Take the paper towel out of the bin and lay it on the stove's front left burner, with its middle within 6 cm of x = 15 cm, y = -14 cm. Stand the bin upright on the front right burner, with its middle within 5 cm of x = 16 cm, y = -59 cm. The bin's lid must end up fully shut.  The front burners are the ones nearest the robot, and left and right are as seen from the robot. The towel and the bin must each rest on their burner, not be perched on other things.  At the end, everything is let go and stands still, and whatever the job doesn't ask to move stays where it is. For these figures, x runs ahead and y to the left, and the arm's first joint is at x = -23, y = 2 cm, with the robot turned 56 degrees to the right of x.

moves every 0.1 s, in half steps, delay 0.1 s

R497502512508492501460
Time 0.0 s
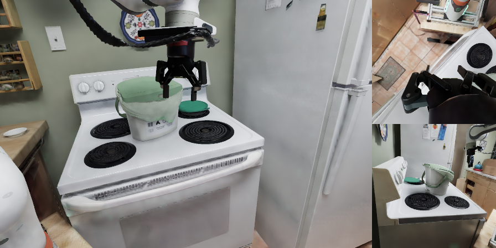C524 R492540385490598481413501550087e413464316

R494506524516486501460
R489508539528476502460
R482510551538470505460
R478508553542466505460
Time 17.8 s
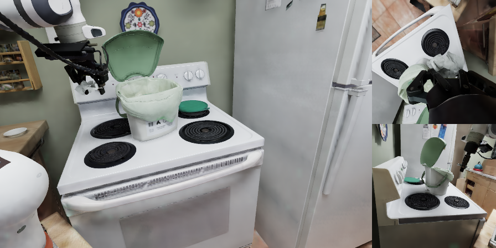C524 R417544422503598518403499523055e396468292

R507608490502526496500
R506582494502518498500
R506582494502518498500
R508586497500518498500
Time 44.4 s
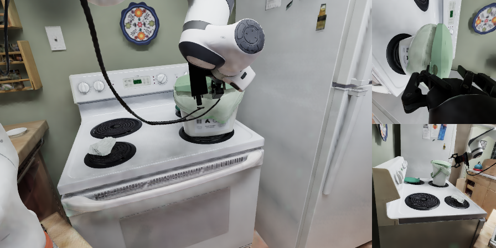C524 R518539437486543589496410542087e429467328

R519536519512500497500
R519536521512500497500
R522520498510500497500
R526506476508500497500
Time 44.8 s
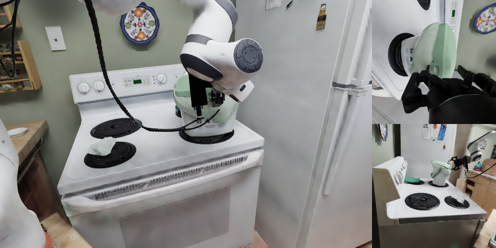C524 R518546437486541590496409540087e431468329

R530470444502500496500
R532440422496500496500
R524416412490500493500
R516400411484500495500
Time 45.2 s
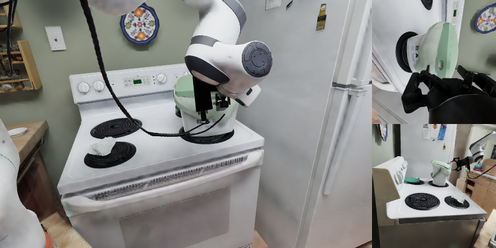C524 R523544427487542590495409542087e430467327

R508418442488500497500
R502446472494500498500
R502474494
R504496504
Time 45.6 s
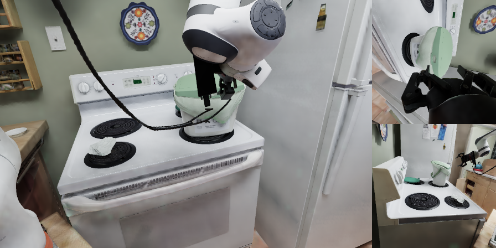C524 R523533419489546588493411546087e424465322

R506500506
R508498507
R510496507
R509494509
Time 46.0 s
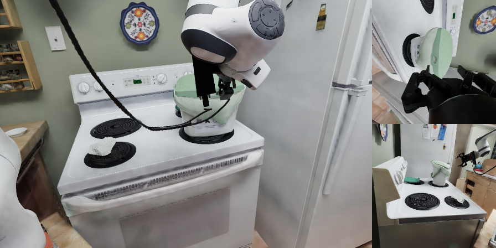C524 R522534419488547588494412546087e424465322

R509494509
R510496507
R508500505
R506502502
hold
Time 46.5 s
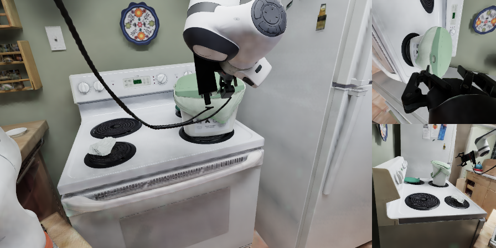C524 R524533420488547588493412546087e425465323

hold
hold
hold
hold
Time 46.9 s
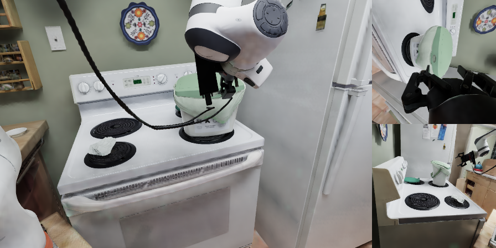C524 R524534420488547587493412546087e425465323

hold
hold
hold
hold
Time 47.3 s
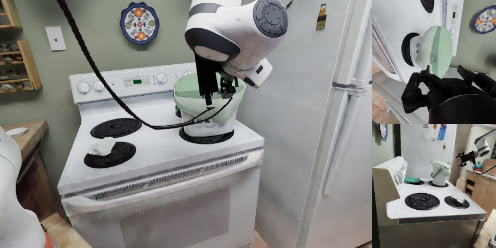C524 R524534420488547587493412546087e425465323

hold
hold
hold
hold
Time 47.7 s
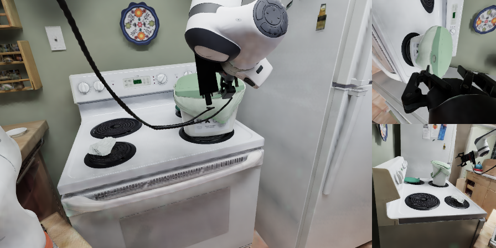C524 R524534420488547587493412546087e425465323

hold
hold
hold
hold
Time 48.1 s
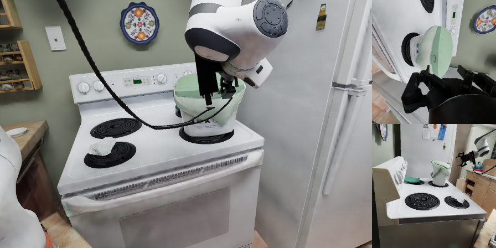C524 R524534420488547587493412546087e425465323

done
